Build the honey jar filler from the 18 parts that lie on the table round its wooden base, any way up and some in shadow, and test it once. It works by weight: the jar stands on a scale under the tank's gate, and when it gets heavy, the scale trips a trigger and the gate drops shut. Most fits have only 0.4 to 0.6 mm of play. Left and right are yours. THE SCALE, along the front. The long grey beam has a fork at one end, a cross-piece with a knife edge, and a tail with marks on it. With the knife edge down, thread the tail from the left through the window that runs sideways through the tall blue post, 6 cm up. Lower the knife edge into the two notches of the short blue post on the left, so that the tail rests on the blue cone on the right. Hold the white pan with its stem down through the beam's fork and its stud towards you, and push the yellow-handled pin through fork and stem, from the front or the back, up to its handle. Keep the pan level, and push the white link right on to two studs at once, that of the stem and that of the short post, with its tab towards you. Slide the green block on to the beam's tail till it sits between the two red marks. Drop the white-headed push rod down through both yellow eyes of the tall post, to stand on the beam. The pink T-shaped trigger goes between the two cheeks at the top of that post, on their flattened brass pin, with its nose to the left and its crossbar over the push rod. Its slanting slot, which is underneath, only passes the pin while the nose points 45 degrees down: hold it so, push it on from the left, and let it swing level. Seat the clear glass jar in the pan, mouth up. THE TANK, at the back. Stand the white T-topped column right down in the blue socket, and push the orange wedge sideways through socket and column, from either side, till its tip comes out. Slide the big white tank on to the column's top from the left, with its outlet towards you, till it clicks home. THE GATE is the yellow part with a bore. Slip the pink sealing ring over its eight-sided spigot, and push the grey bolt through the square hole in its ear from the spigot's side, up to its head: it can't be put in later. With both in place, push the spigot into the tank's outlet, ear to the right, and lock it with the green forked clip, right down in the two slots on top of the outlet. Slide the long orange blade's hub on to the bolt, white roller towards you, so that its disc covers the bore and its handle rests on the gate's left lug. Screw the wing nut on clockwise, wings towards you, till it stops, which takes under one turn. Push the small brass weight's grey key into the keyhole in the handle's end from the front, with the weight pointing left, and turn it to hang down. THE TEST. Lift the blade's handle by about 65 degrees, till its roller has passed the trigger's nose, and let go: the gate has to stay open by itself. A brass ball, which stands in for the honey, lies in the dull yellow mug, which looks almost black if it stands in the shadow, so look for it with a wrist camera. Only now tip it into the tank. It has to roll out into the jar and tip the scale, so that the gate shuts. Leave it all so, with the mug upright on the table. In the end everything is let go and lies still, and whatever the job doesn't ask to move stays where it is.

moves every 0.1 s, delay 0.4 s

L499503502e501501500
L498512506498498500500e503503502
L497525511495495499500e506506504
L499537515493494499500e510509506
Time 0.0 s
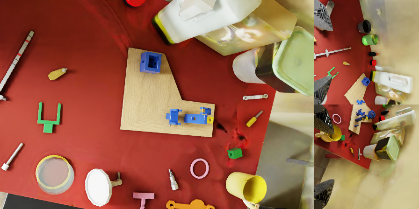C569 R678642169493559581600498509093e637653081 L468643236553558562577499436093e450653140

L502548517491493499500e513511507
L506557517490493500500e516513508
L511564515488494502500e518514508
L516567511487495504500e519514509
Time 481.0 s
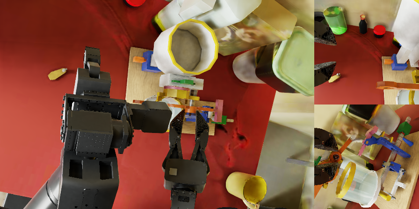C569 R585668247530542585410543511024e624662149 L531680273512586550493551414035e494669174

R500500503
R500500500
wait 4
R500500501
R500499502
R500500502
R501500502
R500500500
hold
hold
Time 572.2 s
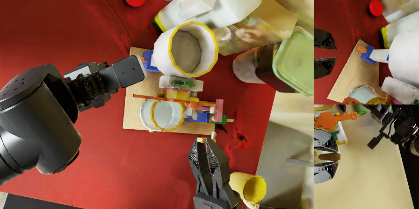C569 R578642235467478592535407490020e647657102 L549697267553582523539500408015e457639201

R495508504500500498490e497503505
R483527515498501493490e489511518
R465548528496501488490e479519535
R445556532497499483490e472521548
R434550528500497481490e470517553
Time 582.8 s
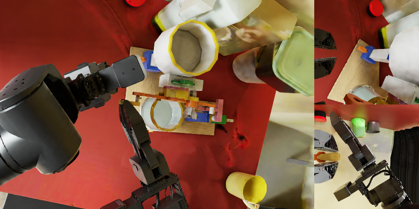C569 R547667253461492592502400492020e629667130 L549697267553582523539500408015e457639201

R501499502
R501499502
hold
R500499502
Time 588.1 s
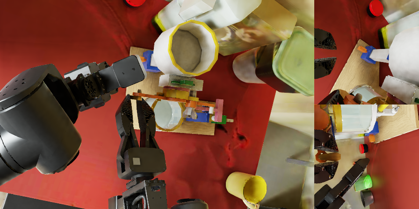C569 R554674256503542591402485510020e632649165 L549697267553582523539500408015e457639201

R501488499501500506490
R501475499501500513490
R505467499502499516490
R508465500502500516490
R512468499502500516490
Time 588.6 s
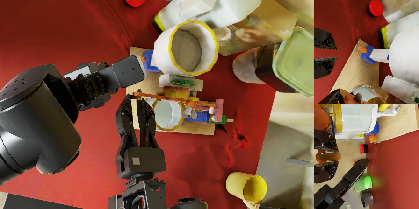C569 R554673255502542591402483509020e634649164 L549697267553582523539500408015e457639201

R515468500502500516490
R516474499502500513490
R515478500502501511490
R513484499501501508490
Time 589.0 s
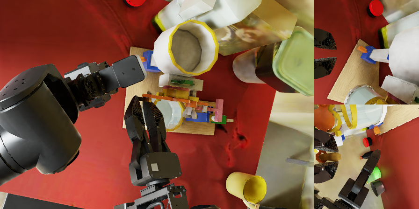C569 R556660254490539592409459507020e640648160 L549697267553582523539500408015e457639201

R513486500501500506490
R514487500501500503490
R516488500
R515488500
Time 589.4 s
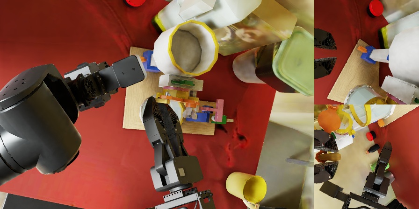C569 R560653253485535592415447506020e646648156 L549697267553582523539500408015e457639201

R516487501
R516489501
R515489501
R513491501
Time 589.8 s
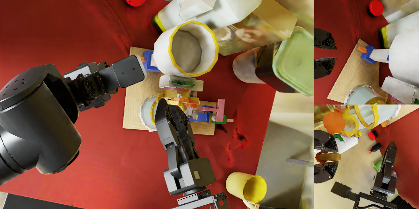C569 R564650253484535592416446506020e649646154 L549697267553582523539500408015e457639201

R513491501
R509494501
R506495502
R499498502
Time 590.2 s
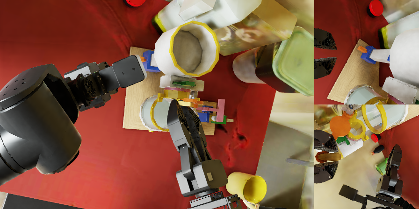C569 R569647252484535592416446506020e653644153 L549697267553582523539500408015e457639201

R494500503
R495501502500500501516
R498502500500500501516
R500501500500500500514
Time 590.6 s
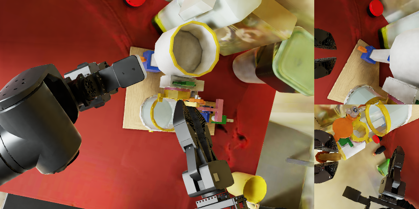C569 R570646252484535592416446506020e654643152 L549697267553582523539500408015e457639201

R501501500500500500506
hold
hold
hold
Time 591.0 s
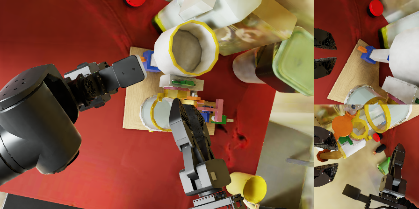C569 R569646253484534593417445506033e653644153 L549697267553582523539500408015e457639201

hold
R501499495
R502497491
R501496490
R502482482
R504468473
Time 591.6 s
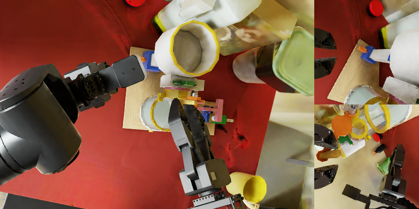C569 R569646252484534593417445506034e654644152 L549697267553582523539500408015e457639201

R502471483
R502484497
R502496501
R502496501
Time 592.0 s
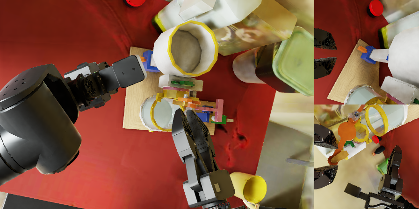C569 R570640244484535592417445506034e655643151 L549697267553582523539500408015e457639201

R502495501
R502495501
R501497501
hold
hold
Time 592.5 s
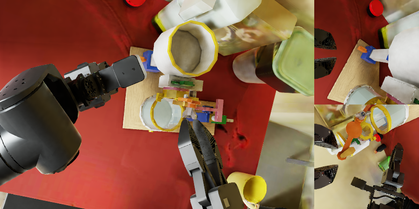C569 R570638244484535592417445506034e656642151 L549697267553582523539500408015e457639201

hold
L499497499e499498501
L498491494e494495500
L496483489500499499500e488490498
L494476484e483487496
L491474479e481484495
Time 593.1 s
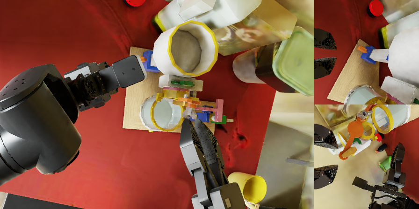C569 R570638244484534593417445506034e656642151 L549697267553582522539499408015e456638201

L491475475e481484494
L490478475e482484494
L491483478501501502500e486487495
L493490486e492491497
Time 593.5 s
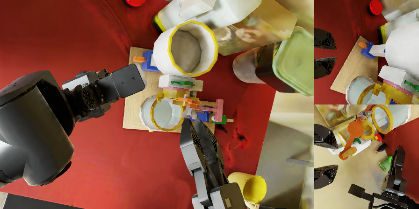C569 R570638244484534593417445506034e656642151 L547689260554581522540498408015e452634200

L498495495e497496499
L499498500
hold
hold
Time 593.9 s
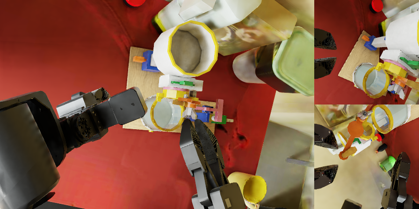C569 R570638244484534593417445506034e656642151 L544683251553582522539499408015e446629198

hold
R505504501499501498500e502499499
R518518502495501495500e509496492
R536536502491501491500e519491480
R557552499486502488500e528486468
R572562490482503486500e532480460
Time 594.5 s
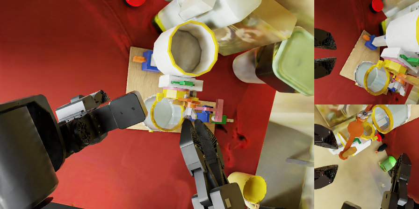C569 R571639244485536592416447507034e659641149 L543682251553582522539500408015e446628198

R585565479480503485500e534472454
R592564465477501486500e533464449
R596557452475501487500e530456447
R594543442475501489500e524450449
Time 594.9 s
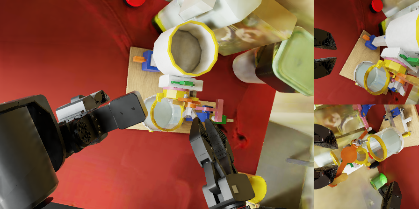C569 R590657242492553584409462515034e666635140 L543682251553582522539500408015e446628198

R584529434475501492500e518445453
R574515431477501495500e511443458
R561502433479501497500e505444464
R548493440482501498500e500448472
